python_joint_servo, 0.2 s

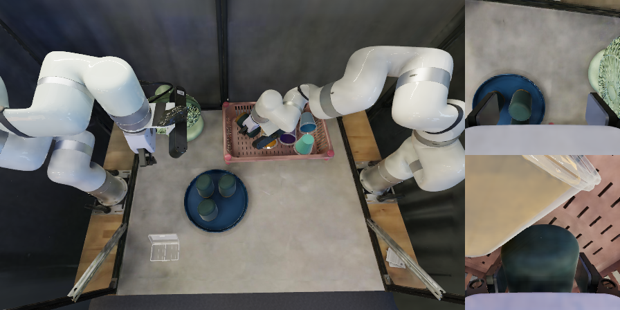R joints 2 29 -27 59 6 17 209, 264 -37 30, 25 17 -95, -58 82 0, 70. L joints 2 -38 -2 49 4 91 -2, 22 280 328, 7 11 -99, 99 8 8, 89. Camera -278 56 883, 43 -1 -90, -4 -100 -1
right.servo_j([0.034, 0.500, -0.478, 1.024, 0.108, 0.304, 3.655])
right.gripper.move(0.070)
left.servo_j([0.027, -0.669, -0.026, 0.862, 0.066, 1.589, -0.027])
left.gripper.move(0.089)

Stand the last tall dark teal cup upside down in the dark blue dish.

right.gripper.move(0.064)
